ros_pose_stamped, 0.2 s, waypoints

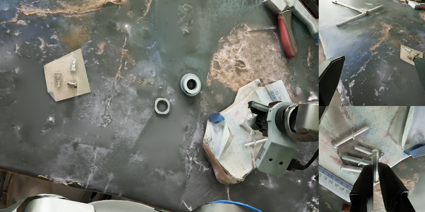R 247 -190 68, 2 -11 -99, -2 99 -11, 7. L 162 341 136, 83 -48 -28, -49 -87 4, 82. Camera 72 245 705, 21 -34 -92, 27 -88 39
right_pose: {position: {x: 0.2474, y: -0.1904, z: 0.0676}, orientation: {x: -0.011, y: 0.998, z: -0.057, w: 0.007}}
right_gripper: {position: 0.0068}
left_pose: {position: {x: 0.1619, y: 0.3409, z: 0.1358}, orientation: {x: 0.776, y: -0.193, z: 0.576, w: 0.169}}
left_gripper: {position: 0.0816}

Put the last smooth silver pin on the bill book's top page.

right_pose: {position: {x: 0.2489, y: -0.2237, z: 0.0645}, orientation: {x: -0.015, y: 0.998, z: -0.068, w: 0.002}}
right_gripper: {position: 0.0000}
left_pose: {position: {x: 0.1619, y: 0.3405, z: 0.1361}, orientation: {x: 0.776, y: -0.193, z: 0.576, w: 0.170}}
left_gripper: {position: 0.0818}
